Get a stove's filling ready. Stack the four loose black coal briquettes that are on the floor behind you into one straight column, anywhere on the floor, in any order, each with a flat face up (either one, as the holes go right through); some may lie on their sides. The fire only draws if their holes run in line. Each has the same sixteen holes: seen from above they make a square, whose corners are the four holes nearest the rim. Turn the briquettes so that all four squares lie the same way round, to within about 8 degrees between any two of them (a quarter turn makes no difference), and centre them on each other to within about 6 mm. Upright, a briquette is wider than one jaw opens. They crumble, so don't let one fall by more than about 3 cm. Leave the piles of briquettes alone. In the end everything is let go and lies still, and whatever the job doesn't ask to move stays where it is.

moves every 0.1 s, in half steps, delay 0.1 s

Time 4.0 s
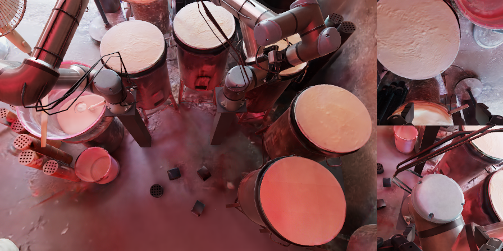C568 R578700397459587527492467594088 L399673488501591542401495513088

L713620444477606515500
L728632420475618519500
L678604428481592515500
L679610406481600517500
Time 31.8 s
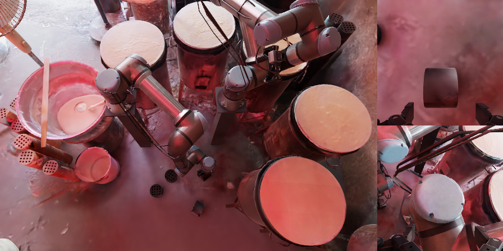C568 R578700397459587527492467594088 L533918323501600500581500558088

L494544502
L494544502
L494544502
L494544502
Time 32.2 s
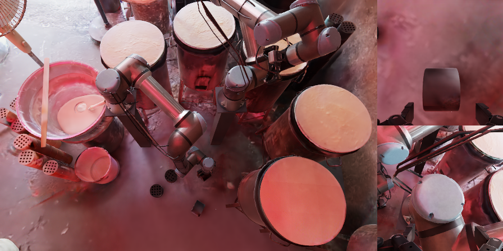C568 R578700397459587527492467594088 L532922322501600500581500558088

L494544502
L494544502
L494536502
L494534502
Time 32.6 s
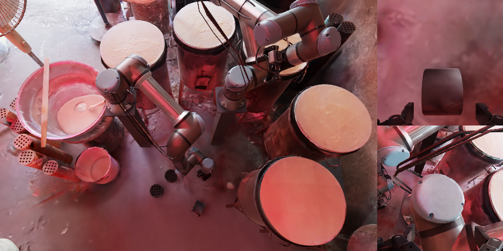C568 R578700397459587527492467594088 L532927322501600500581500558088

L494532504
L496530504
L496530504
L496528504
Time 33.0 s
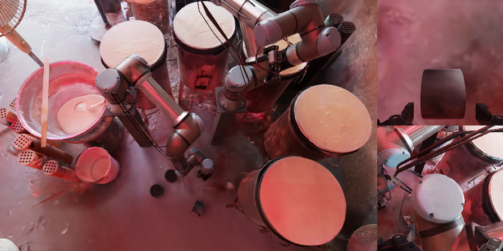C568 R578700397459587527492467594088 L532930322501600500581500558088

L496528504
L496526504
L496524504
L496522504
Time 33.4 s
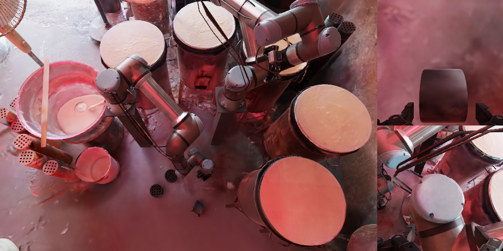C568 R578700397459587527492467594088 L532933322501600500581500558088

L494520504
L494518504
L494518504
L496516504
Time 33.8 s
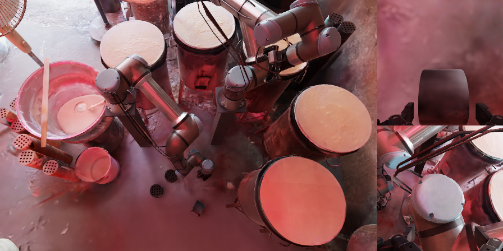C568 R578700397459587527492467594088 L532935322501600500581500558088

L496514504
L496514504
L496512504
L496512504
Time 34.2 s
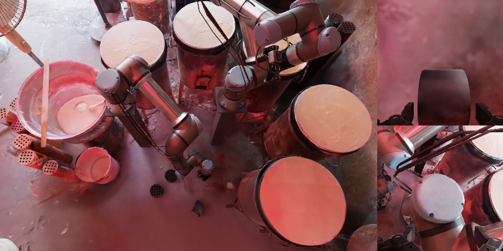C568 R578700397459587527492467594088 L532936322501600500581500558088

L496512504
L494512504
L494514504
L494514504
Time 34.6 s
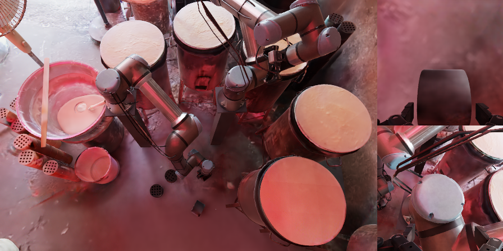C568 R578700397459587527492467594088 L532937322501600500581500558088

L496514504
L496514504
L496512504
L496510504
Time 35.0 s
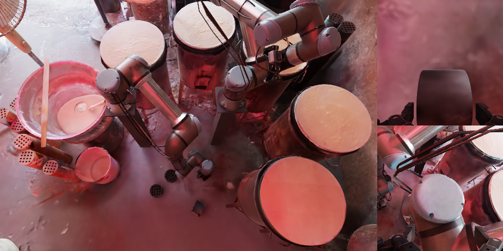C568 R578700397459587527492467594088 L532938322501600500581500558088

L496508504
L496506504
L496506504
L496504504
